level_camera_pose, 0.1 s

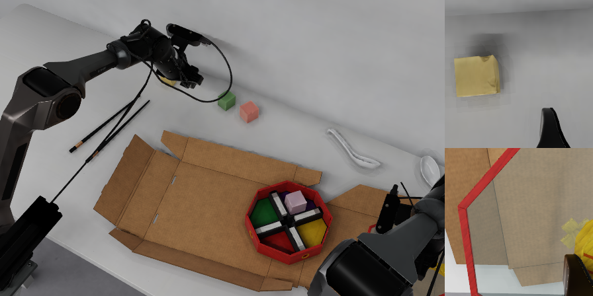R 349 866 412, 3 100 3, 42 -4 91, 24. L -92 902 902, 25 88 40, 84 0 -54, 43. Camera 984, 0 79 61, 100 0 0
R587716353503600503542496591024 L477726476525588540584500446043

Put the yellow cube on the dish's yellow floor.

R587716353503600503542496591010 L471726482523588541587500450044
